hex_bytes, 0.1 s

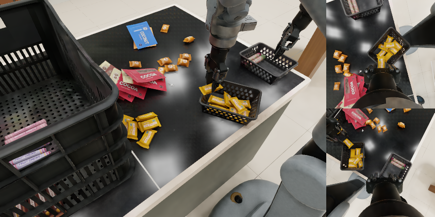R 416 489 678, -19 98 8, 39 1 92, 43. L 166 530 552, 0 100 1, 34 1 -94, 34. Camera 626, 0 76 65, 100 0 0

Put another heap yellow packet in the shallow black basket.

8008008008008008009178558088798058247F1D46
